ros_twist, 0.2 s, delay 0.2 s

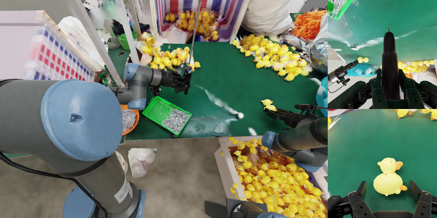R 539 -496 31, 77 28 -57, 19 -96 -21, 76. L 572 -16 169, 29 -79 -54, 94 35 -1, 33. Camera 76 0 760, 49 12 -86, 13 -99 -7

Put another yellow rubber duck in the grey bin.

right_twist: {linear: {x: 0.007, y: 0.003, z: -0.003}, angular: {x: 0.00, y: 0.00, z: 0.00}}
right_gripper: {position: 0.076}
left_twist: {linear: {x: 0.000, y: 0.000, z: 0.000}, angular: {x: 0.00, y: 0.00, z: 0.00}}
left_gripper: {position: 0.000}
